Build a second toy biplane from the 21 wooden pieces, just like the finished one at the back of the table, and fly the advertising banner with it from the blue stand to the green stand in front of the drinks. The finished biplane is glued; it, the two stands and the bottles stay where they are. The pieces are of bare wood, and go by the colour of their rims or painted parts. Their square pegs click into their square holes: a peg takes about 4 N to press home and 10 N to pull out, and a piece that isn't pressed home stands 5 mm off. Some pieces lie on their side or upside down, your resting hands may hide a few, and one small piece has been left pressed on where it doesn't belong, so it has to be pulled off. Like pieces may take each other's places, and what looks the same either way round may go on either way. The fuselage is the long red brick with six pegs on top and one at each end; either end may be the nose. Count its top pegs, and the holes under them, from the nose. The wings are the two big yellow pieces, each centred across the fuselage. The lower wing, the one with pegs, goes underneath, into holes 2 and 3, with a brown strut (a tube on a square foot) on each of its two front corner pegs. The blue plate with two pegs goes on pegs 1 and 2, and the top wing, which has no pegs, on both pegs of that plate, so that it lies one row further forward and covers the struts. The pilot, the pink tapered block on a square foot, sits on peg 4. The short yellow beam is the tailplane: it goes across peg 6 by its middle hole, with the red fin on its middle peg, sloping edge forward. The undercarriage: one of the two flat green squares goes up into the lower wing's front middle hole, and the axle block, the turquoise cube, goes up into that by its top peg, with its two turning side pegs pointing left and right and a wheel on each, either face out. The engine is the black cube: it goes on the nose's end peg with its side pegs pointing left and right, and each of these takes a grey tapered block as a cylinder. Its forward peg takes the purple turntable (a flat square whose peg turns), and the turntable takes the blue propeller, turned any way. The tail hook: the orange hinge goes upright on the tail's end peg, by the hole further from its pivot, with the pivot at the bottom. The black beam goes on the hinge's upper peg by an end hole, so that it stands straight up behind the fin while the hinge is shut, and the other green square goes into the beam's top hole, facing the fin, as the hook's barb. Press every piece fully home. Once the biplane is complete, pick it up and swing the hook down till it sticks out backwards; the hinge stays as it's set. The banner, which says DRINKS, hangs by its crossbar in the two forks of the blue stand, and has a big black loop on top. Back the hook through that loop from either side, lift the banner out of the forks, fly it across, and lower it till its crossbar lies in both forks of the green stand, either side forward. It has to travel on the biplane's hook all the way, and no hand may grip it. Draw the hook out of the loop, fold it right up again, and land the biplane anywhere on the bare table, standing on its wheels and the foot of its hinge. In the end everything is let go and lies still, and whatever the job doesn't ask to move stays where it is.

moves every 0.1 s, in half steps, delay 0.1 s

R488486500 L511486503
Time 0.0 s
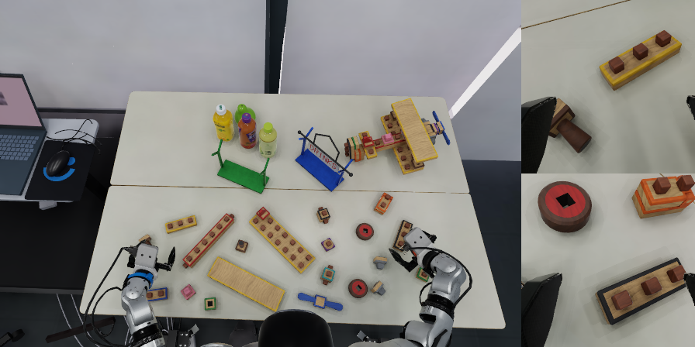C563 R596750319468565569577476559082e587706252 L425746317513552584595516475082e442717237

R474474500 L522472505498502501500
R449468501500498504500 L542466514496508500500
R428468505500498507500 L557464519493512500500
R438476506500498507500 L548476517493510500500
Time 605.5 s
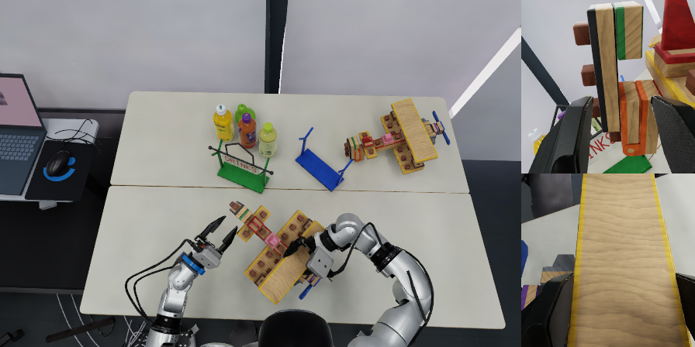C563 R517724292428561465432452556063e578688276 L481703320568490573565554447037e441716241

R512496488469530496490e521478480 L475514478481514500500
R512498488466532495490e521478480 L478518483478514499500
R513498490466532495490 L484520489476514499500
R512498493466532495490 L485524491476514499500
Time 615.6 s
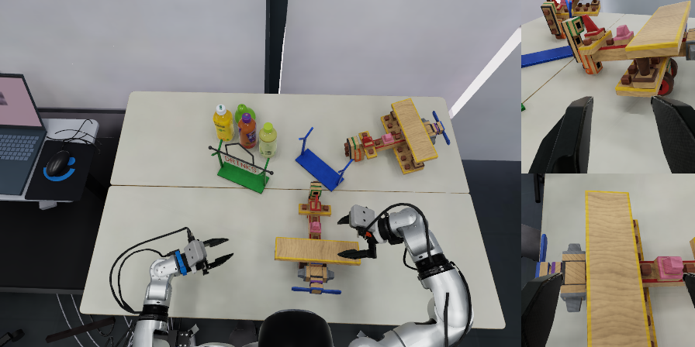C563 R542710305421561504514512598081e587674264 L481725308592520534533506406037e437710246

done
